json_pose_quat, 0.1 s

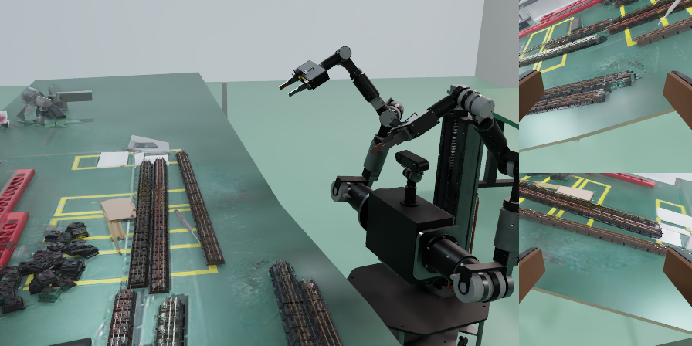R 416 -416 352, 88 -1 -47, 7 -99 15, 74. L 472 380 343, 89 -1 -46, -20 -91 -37, 74. Base. Camera 1336 1707 835, -33 -88 -34, -94 35 0
{"right": {"position": [0.416, -0.416, 0.352], "rotation": [0.046, 0.854, 0.069, 0.514], "gripper": 0.074}, "left": {"position": [0.472, 0.380, 0.343], "rotation": [0.109, -0.834, 0.185, -0.509], "gripper": 0.074}, "base": [0.000, 0.000, 0.000]}

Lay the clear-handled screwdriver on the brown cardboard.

{"right": {"rotation": [0.047, 0.853, 0.070, 0.514]}, "left": {"rotation": [0.109, -0.833, 0.186, -0.509]}, "base": [0.008, -0.006, -0.002]}
